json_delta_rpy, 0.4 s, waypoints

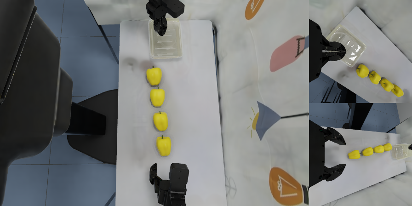R 295 -211 157, -4 43 -90, 99 -11 -10, 79. L 288 377 130, 11 -23 -97, -77 -64 7, 0. Camera 256 -98 889, 0 19 -98, 100 -1 -1

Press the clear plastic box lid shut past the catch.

{"right": {"position": {"x": -0.1, "y": 0.1, "z": -0.1}}, "left": {"position": {"x": -1.1, "y": 1.4, "z": -12.1}, "rotation": {"roll": 0.0, "pitch": 0.2, "yaw": 0.2}}}
